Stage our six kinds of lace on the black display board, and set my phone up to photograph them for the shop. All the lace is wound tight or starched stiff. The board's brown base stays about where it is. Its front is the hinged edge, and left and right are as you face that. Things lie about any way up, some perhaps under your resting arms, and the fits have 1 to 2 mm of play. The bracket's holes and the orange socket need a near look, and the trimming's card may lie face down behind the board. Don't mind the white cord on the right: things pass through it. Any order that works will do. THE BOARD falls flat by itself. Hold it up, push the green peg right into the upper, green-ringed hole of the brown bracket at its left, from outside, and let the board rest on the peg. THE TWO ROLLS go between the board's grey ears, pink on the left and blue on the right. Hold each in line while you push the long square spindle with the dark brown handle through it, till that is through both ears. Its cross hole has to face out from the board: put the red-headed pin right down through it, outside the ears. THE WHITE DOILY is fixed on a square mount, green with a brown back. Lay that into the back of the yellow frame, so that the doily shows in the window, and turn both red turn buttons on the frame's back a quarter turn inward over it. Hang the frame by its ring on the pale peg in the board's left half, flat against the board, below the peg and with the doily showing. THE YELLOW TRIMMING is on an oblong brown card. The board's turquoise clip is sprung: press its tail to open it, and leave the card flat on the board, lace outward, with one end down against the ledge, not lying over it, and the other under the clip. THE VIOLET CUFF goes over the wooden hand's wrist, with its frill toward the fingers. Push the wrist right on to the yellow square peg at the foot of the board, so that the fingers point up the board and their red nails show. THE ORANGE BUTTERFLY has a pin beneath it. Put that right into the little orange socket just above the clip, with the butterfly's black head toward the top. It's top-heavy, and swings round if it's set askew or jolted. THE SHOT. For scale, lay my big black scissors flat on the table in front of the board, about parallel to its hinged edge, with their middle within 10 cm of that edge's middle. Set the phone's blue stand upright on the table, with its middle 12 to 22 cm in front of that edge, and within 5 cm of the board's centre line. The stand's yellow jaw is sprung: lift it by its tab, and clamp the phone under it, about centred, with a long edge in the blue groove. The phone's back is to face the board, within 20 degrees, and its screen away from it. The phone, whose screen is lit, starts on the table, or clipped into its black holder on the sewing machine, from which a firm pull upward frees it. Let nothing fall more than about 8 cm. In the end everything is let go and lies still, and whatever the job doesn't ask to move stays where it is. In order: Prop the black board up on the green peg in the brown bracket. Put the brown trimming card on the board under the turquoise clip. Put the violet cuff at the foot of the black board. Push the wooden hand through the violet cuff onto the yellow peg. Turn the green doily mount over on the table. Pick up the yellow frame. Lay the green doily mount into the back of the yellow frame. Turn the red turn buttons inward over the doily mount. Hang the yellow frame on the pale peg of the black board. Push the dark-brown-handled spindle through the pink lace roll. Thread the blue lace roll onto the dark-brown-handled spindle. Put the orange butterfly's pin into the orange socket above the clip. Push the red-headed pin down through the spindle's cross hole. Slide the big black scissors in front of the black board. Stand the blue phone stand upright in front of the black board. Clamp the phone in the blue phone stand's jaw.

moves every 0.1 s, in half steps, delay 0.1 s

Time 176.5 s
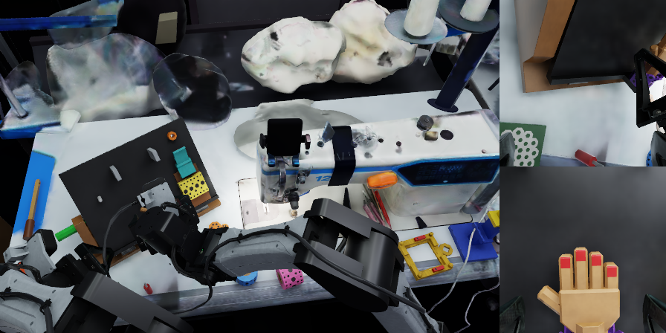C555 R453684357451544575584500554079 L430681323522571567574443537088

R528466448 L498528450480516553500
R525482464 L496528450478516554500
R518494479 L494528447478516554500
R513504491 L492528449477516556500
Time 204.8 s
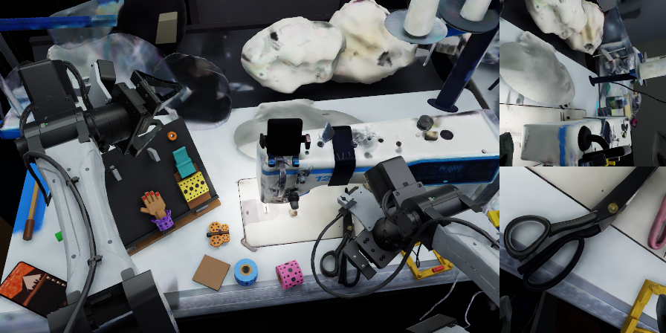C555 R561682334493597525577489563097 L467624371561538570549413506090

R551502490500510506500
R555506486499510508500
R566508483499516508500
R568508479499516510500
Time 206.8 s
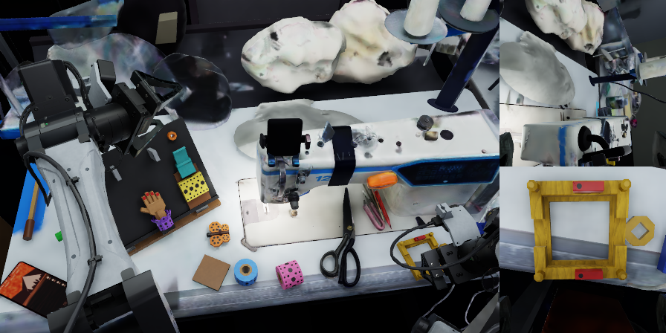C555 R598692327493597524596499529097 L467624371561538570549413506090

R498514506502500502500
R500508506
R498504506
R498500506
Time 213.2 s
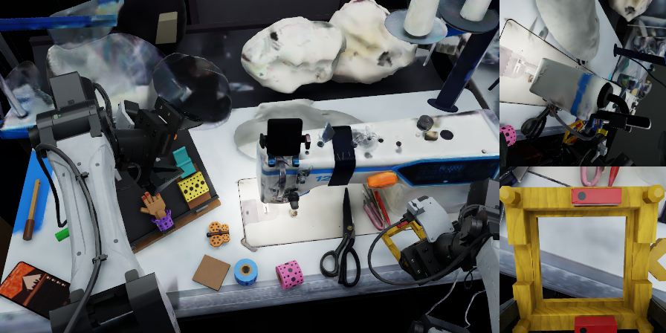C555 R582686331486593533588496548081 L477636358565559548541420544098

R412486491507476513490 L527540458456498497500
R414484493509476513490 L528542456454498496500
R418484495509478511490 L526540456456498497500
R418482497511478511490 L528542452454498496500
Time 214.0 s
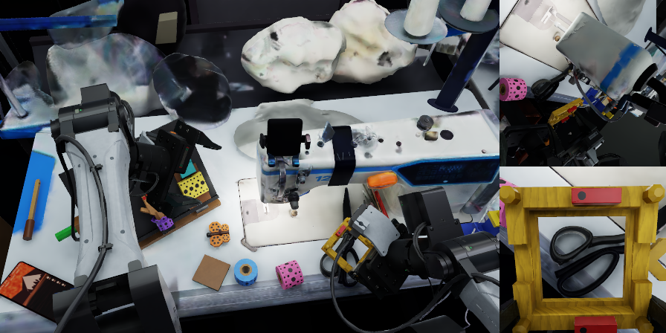C555 R553681327464587534564496577081 L484644349568568527536437568098

R424476518519484508490 L528544446452498496500
R422476520519484508490 L528542446452498496500
R418472524521482508490 L528542446450500496500
R420470524523482510490 L528542446450500496500
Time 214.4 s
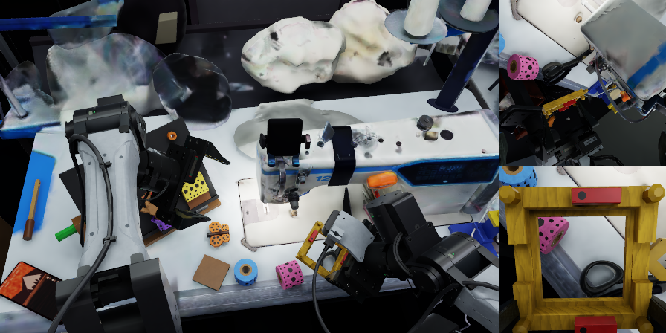C555 R541679325456584532551494586081 L488649343570570515534448578098

R416464525525482512490 L529542444450500496500
R418458528525484514490 L526538446452500496500
R422456528523486514490 L524532448456500497500
R431452531523488514490 L520528453460500497500
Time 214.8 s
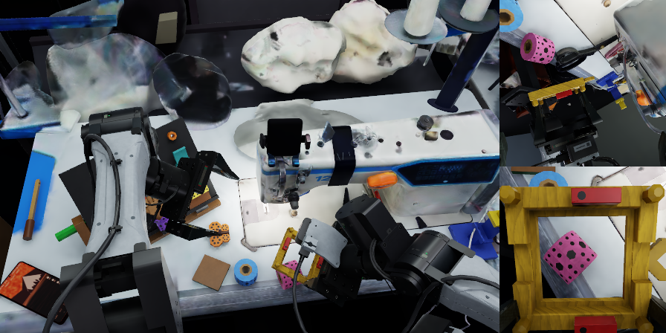C555 R530680324451582529538491592081 L492653339572569504533461586098

R447452532521494514490 L515520459468500499500
R454454528519496514490 L517520461470500500500
R456460525519496512490 L519522459470500498500
R456462523517494509490 L521524460470500498500
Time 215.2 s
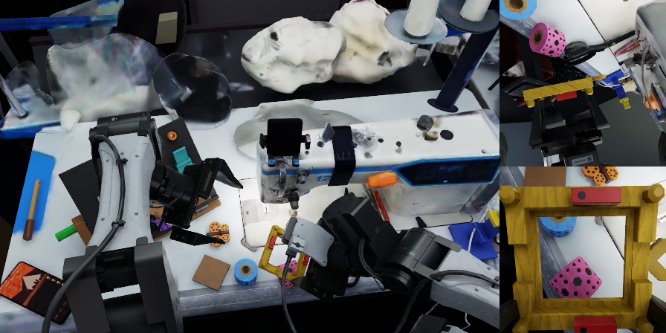C555 R524678325447580529533488593081 L494656336573568498532469590098

R458462525517494509490 L519520463472500498500
R462460525517496511490 L521516468476502498500
R464460523517496511490 L518514471478502498500
R468464522515498509490 L516512475482500499500
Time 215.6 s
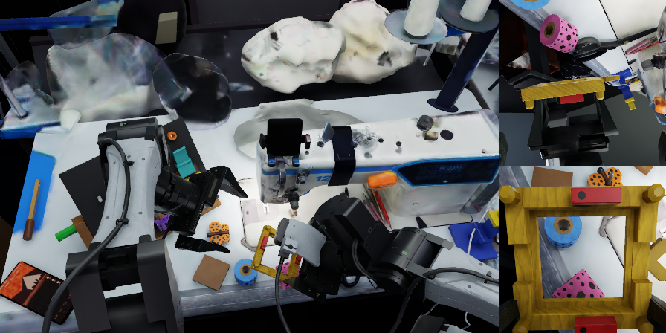C555 R520677325445578529530486594081 L496659333574567492532475592098

R474466522513500509490 L514510479484500499500
R478466522513500507490 L514508481486500499500
R480466522511502507490 L514506481488500497500
R480466522511502507490 L514506481488500497500
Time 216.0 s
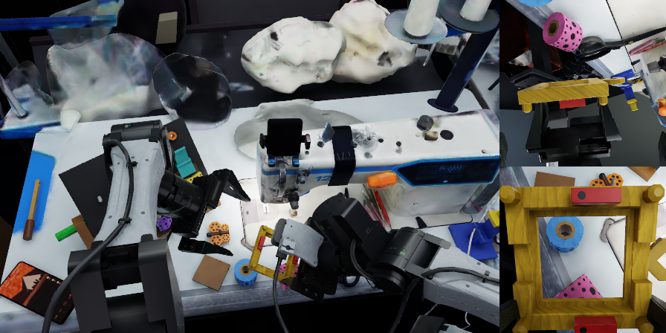C555 R519677325444578529529485595081 L497660333574567491532478592098

R480468521511502507490 L514506481488500497500
R485476517509500507490 L513502483490500497500
R489484511508500505490 L511502483490500497500
R495494508 L512500481490500497500
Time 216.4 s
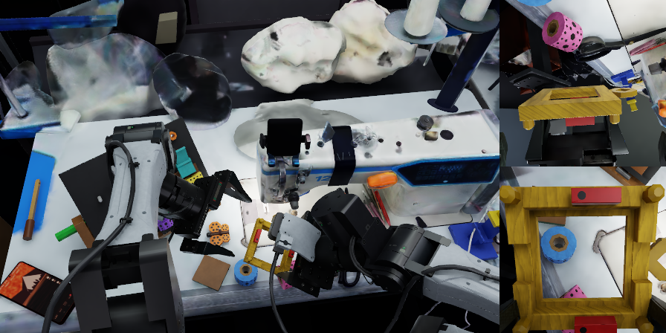C555 R517673327443575532530483594081 L497660333574567491531478592098

R498496504 L510500481490500499500
L510500481490502499500
L507498483492502499500
L505496486492500499500
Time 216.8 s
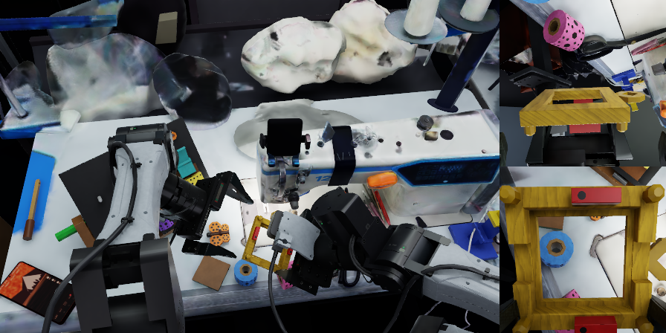C555 R517672327442574533530482594081 L498661332574566490532479593098

L503496486494500500500
L503496490
L501496492
L500498496
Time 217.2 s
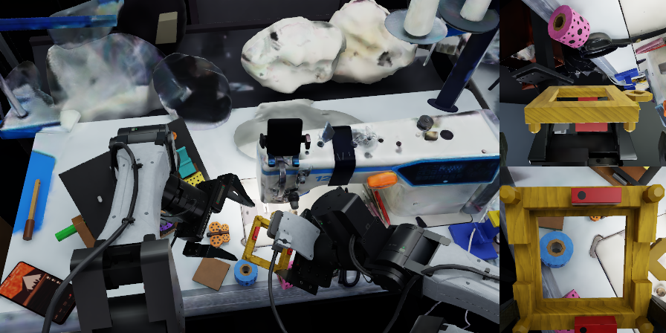C555 R517672327442574533530481594081 L499661331574566488531482593098

hold
hold
hold
L506506500
L510512501
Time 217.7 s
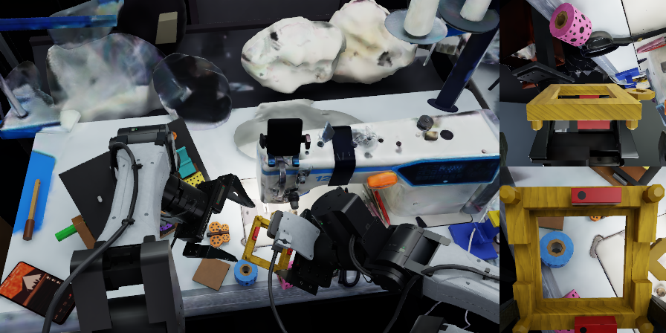C555 R517672327442574533530481594081 L499660330574566487532482593098

L516516501
L515518507
L517520511
L515520513506498498500
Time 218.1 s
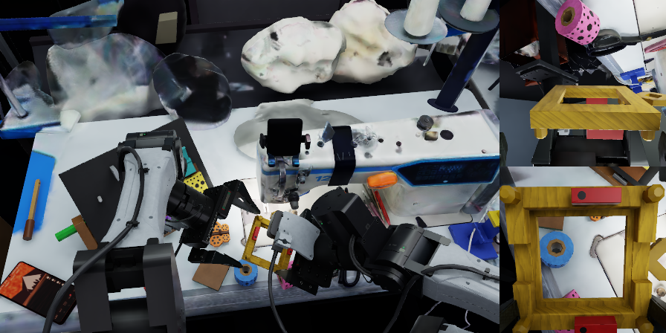C555 R517672327442574533530481594081 L501663328574565485532484593098

L515520515506498498500
L515520513
R494494502 L513518513
R490490501502498506490 L515518513506500500500
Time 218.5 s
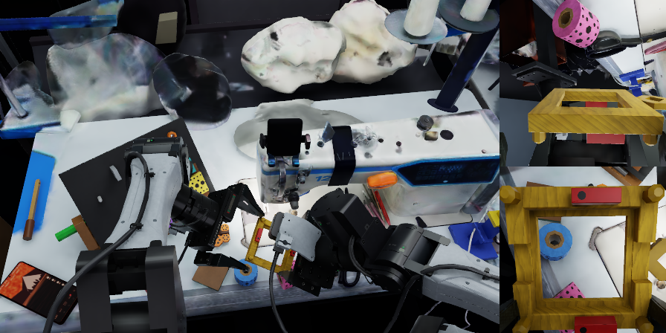C555 R518674327445576533531481593081 L503665328575565486531484594098

R488488503501498508490 L515518513506500498500
R486488503503496508490 L517518511
R484486503503496510490 L513516511
R482484503503496510490 L511512511
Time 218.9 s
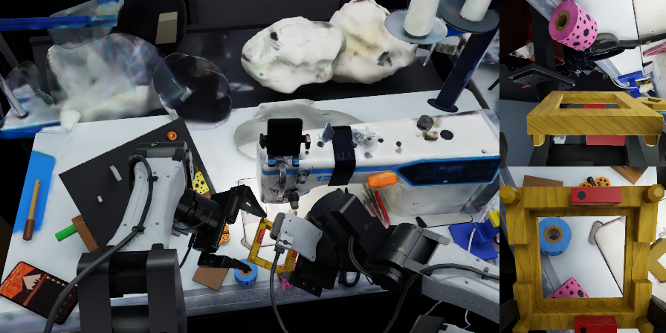C555 R519675327447578533532482593081 L504666328575565487530483594098

R482482503505494510490 L509512509
R482482501505494510490 L509512509
R482484501505494510490 L509510509
R482484503505494510490 L509510509
R482484501505494510490 L509510509
R482484501505494510490 L509510509
R482484501505494510490 L497500508
R482482501505494510490 L485488507502502500500
R482482501505494510490 L473478506
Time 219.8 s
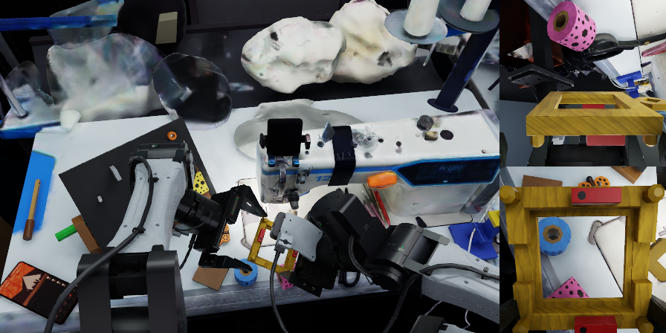C555 R519675327446577533532482593081 L504666329575565488530483594098

R486486499503494508490 L465472505500500502500
R494494496 L474484502
R518516495495504490490 L482494503
R532534497489508481490 L488502505
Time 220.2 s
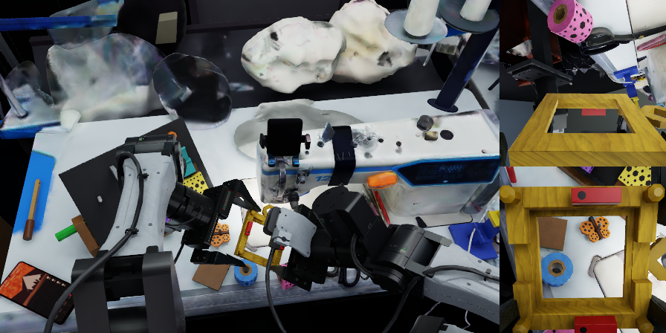C555 R513668328435568534528480594081 L502662328576564489529482594098

R532536497489510481490 L489506509
R532534497489510481490 L485504515502504504500
R528530496491508483490 L480504521504506504500
R524526496493506485490 L482502521504504502500
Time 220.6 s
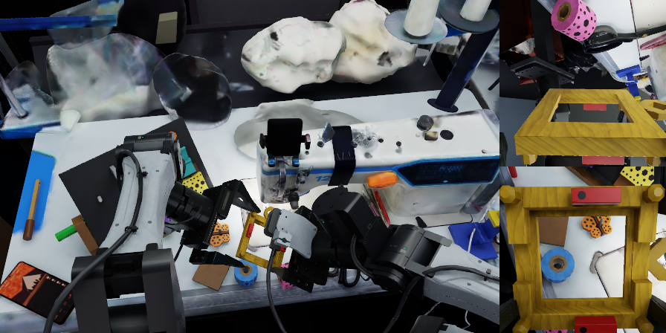C555 R514670328437570533528480594081 L501661329576564487530483594098

R516518495493504489490 L485502513
R508512497494504494490 L489502507
R504504498 L492504505
L492504505
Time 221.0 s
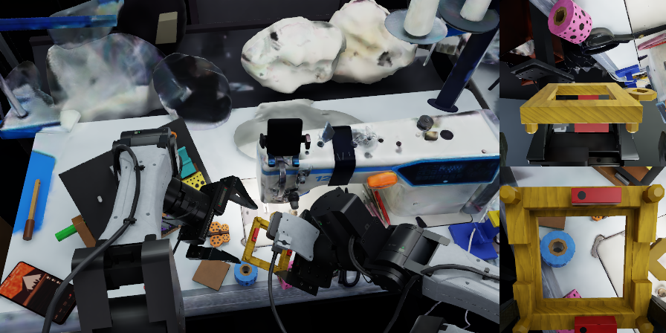C555 R517673327442575533529482594081 L500661330576564487531482593098

L491504507
R496496502 L491504507
R496496500 L494504506
R498498500 L496504504
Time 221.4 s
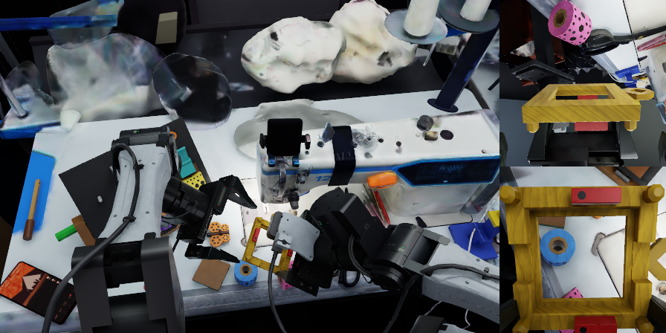C555 R517673327442575532530482594081 L499661330576564487531482593098

R498498502
hold
hold
hold
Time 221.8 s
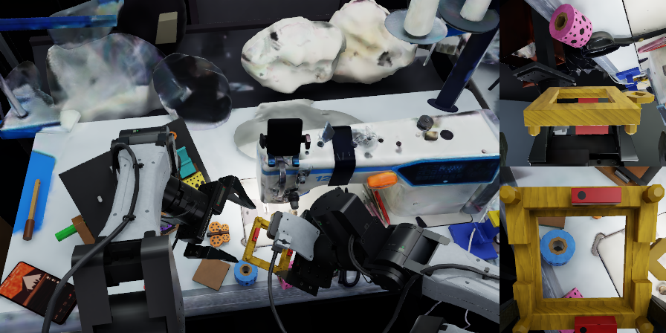C555 R517673327442575533530482594081 L499662330575565487532482593098

hold
L504502500
L506504500
L508508499
L510510499
L512512499
L514514495
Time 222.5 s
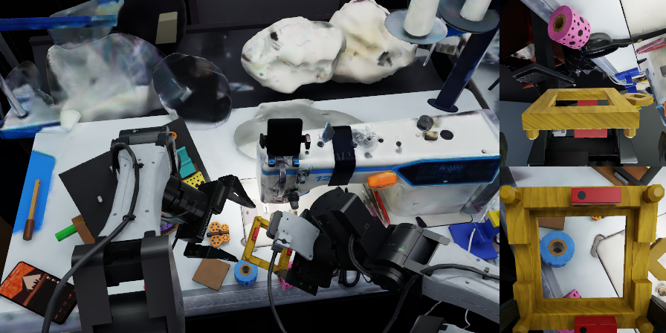C555 R516672327442575533530482594081 L499662331575565488532481593098

L517514493
L519512493
L518510495
L518510495
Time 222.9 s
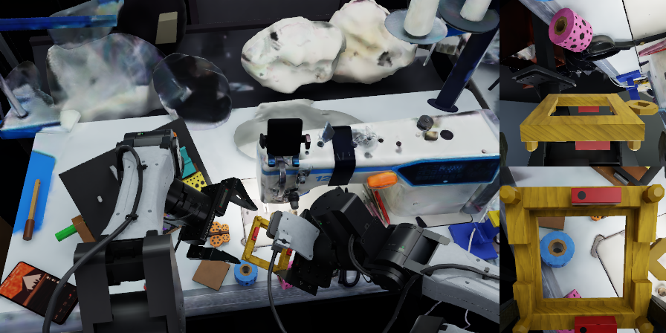C555 R516672327442575533530482594081 L500664331575565487532483593098

L518508495
L519508493
L518506495
L519504493
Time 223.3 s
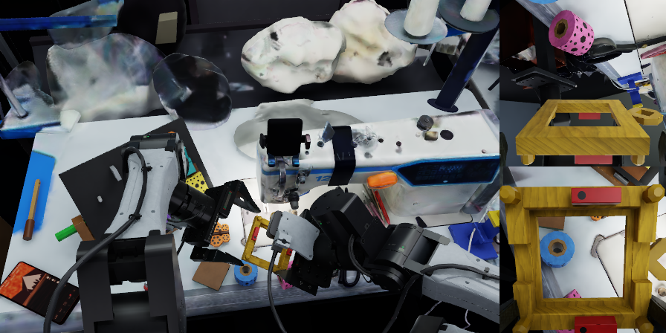C555 R516672327442575533530482594081 L501666330574565486532484593098

L518504495502498496500
L519504493
L521504494
L521504494502500494500
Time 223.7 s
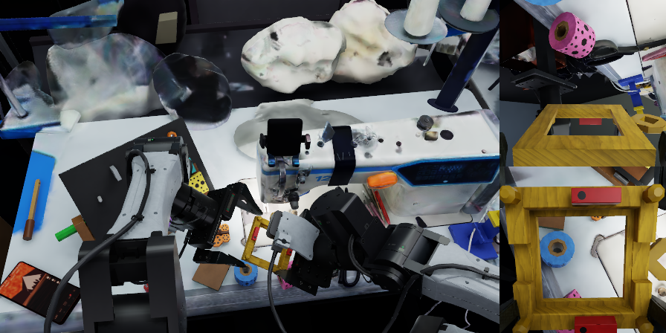C555 R516672327442575533530482594081 L502667330574566486532484593098

L520502496502500494500
L520502496502498494500
L518500495502498494500
L516498495502498494500
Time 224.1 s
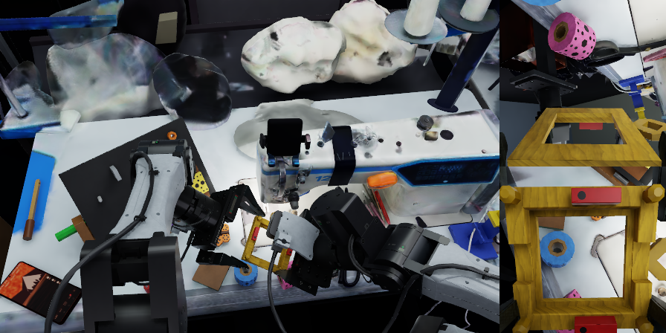C555 R516672327442575533530482594081 L504669330574566486532484593098

L514496495502498494500
L514494495502500494500
L513494493
L510494495
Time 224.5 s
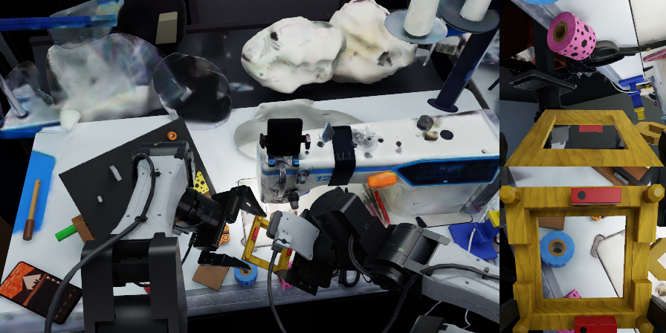C555 R516672327442575533530482594081 L504669330574565486532484594098

L506496498
hold
hold
hold
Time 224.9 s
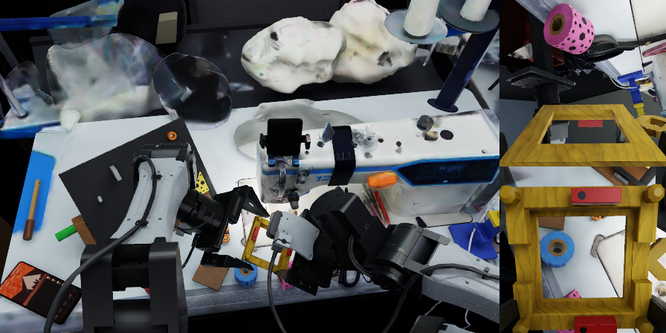C555 R516672327442575533530482594081 L505668329576564487531482593098

hold
hold
L500502498500500500470
L500502498500500500470
L500502500500500500484
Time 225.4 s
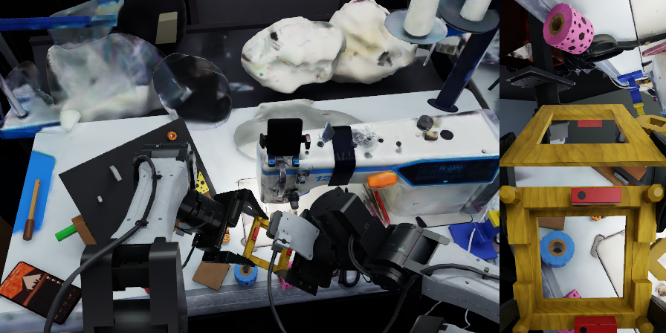C555 R516673327442575533530482594081 L506668329576564487531482593083

L500500500500500502488
L500500500500500502488
L500500500500500502488
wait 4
R500500500502500502518
R500500500502500502518
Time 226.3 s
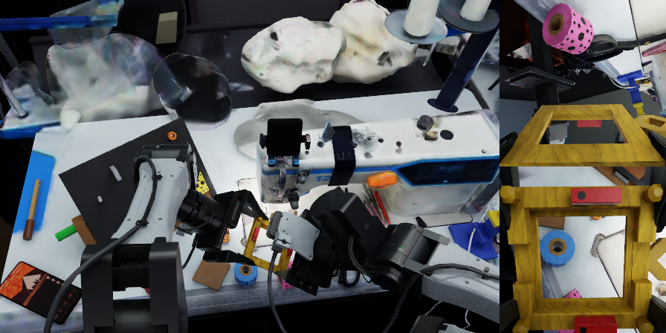C555 R517673327442575533530482594083 L506668330576564487531482593081

R500500500500500500514
R502504496 L496500502
R504506496 L496498502
R504506496 L496498502
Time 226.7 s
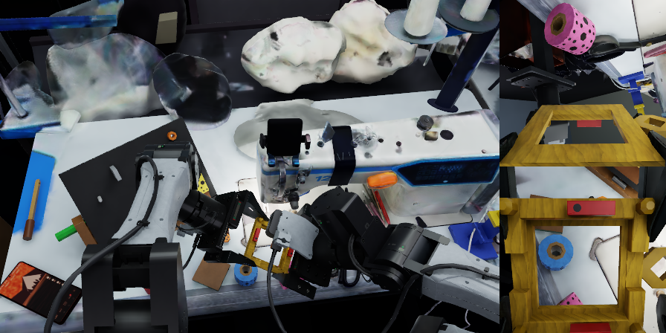C555 R516672328441574533530481594097 L506668329575564486531483593081

R513496493
R521484488
R538462477
R548444472
R540454477
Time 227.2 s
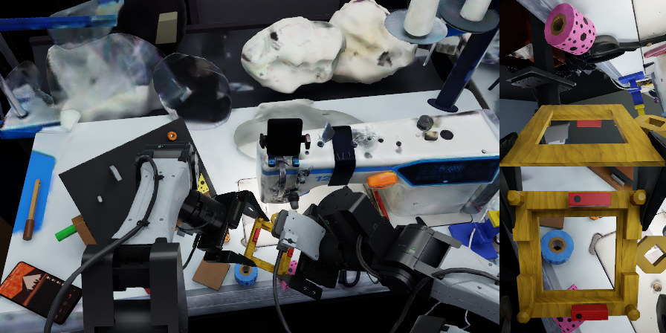C555 R519668326441573534531481593097 L506669329575564486532483593081

R526482480496496496500
R513510483493496493500
R505516484493494493500 L476500502500496506490
R501512488494496496500 L454500502501492512490
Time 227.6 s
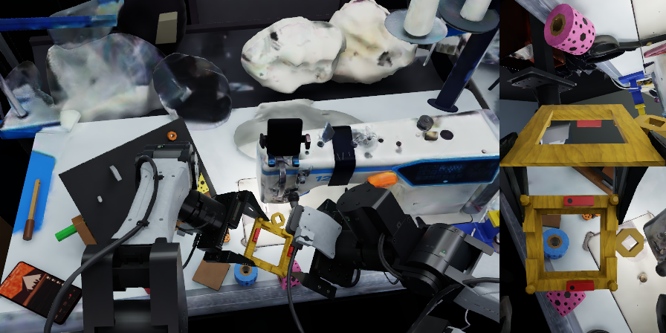C555 R523663325441572536532480593097 L506669329575564486532483593081

R491514491493496493491 L427500504503486518490
R480520494489498489491 L416500501502486524490
R470520498489500487494 L410502499502488526490
R476510500491502491500 L440504495498494520490
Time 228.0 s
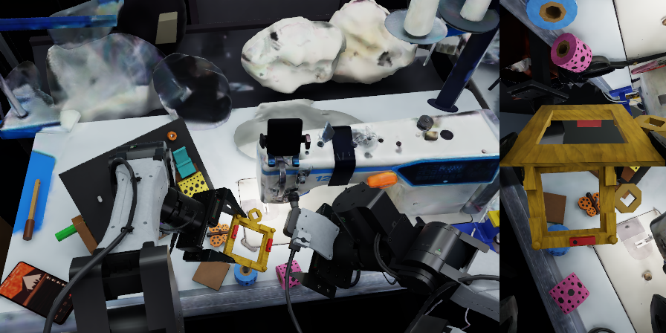C555 R522665324443575533530481594089 L494668331571571495524483595081

R467512505491506487500 L438506495498494520490
R457510511489510485500 L432506495498492522490
R441518511486510479500 L412504499500488526490
R461516509489510483500 L434502499500492520490
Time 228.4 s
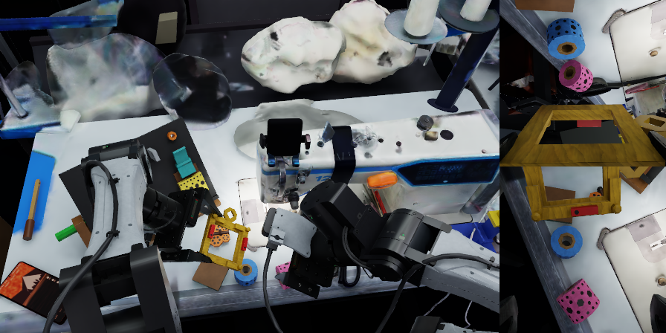C555 R515668325450582528528485595089 L483668331563577499520485597081

R467520507487512481500 L436504497500494522490
R463518507487512481500 L430504496498492522490
R447526510484512475500 L412504499500488526490
R466526503488510479500 L434504501498492520490
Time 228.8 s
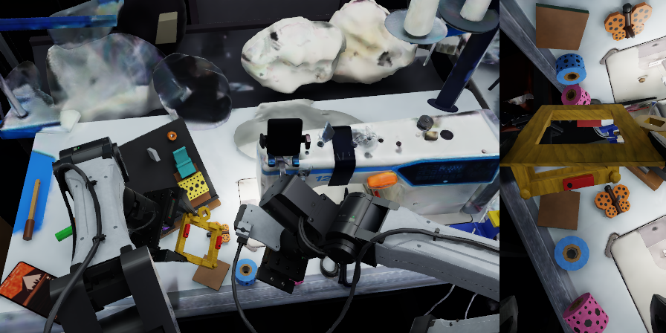C555 R507671326459588523530489595089 L472668332555584505515485598081

R470526502486510479500 L436508501498494522490
R468524501486510477500 L430510500496492522490
R450528504482510472500 L409510503498488526490
R468528499486508477500 L429512504496490520490
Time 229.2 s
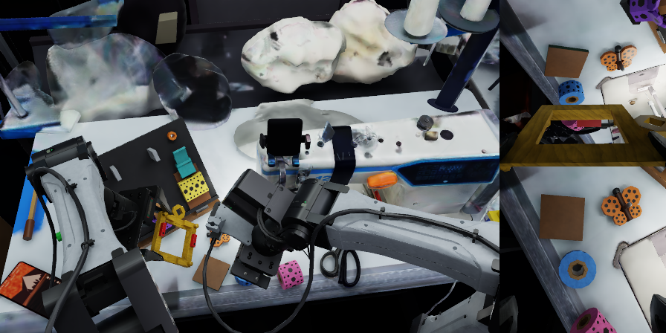C555 R498674328468593518532493594089 L461667332545589509510485598081

R476530496486508475500 L429514506496492520490
R478530494484510473500 L421516510498490522490
R460530499482510471500 L401514512500486528490
R476532494486506475500 L423514512500490522490
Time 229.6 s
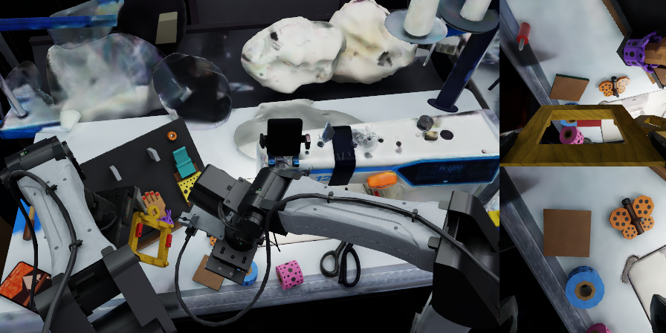C555 R490677330477596513535496594089 L450667331535593512505486599081

R483538491484508471500 L431514515500494520490
R483536489482508469500 L437516515501494518490
R475534492484506471500 L441514515501494518490
R489546487486504475500 L455514514501496514490
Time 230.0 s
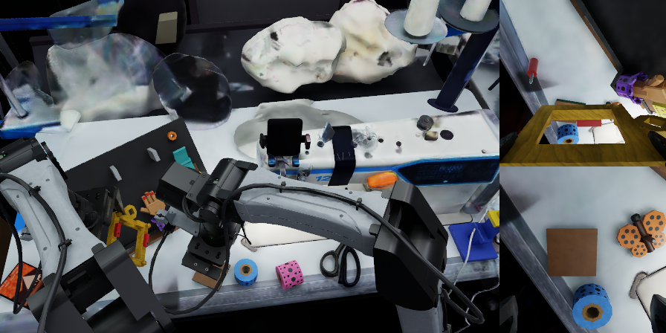C555 R482681332486599508537498593089 L441667332527595513501486599081

R509548483486504477500 L471512514501500510490
R511544483488504479500 L479514514502500506490
R507534487491504483500 L481512513
R507530487493502487500 L483512513
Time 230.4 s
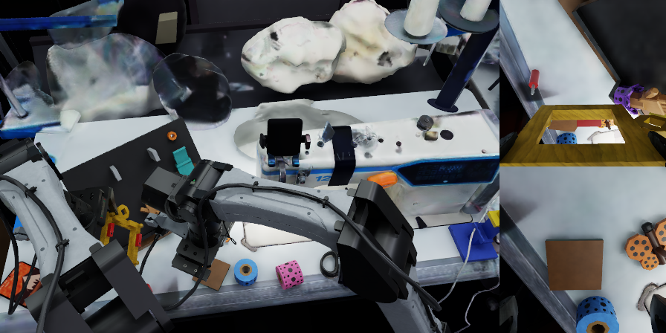C555 R480686332493600504539499592089 L439668332524596514500486599081

R511528485495502490500 L483512513
R511530485495500490500 L485512511
R511536485495500490500 L489508509
R513538485493500487500 L494502506
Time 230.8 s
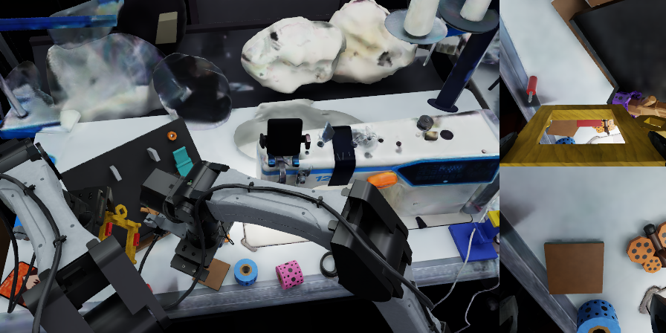C555 R480687332494600504539499592089 L437669333523596514500485599081

R515542483493500485500
R515544483493500485500
R515538483493500487500
R515534483495500490500
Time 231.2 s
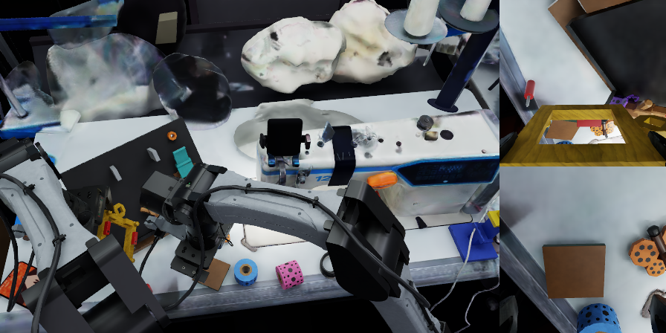C555 R480689332495600503539499592089 L437669334522597515501485599081

R515530483495500490500
R515528485495500490500
R513524485495500490500
R515524485495500490500
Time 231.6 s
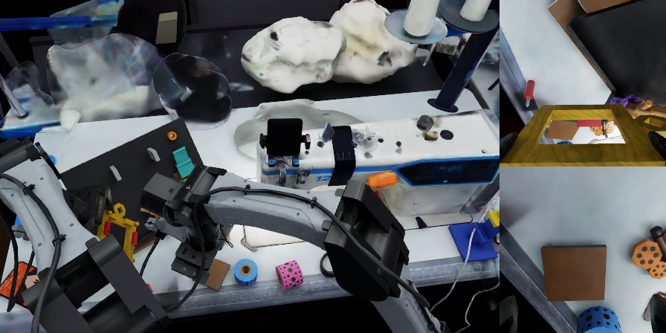C555 R480691332495600503539499592089 L437669334522597515501485599081

R513522485495500490500
R513518489495500492500
R508510495496500494500
R506502496
